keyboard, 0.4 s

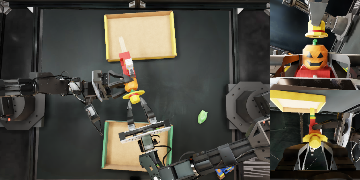R 3 611 9, -26 33 91, -96 -3 -27, 28. L -14 633 68, 100 -5 2, 5 94 -34, 42. Camera 847, 0 100 7, 100 0 0

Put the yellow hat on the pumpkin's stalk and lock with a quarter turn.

R> a1 f2 w4 x11 L> x12
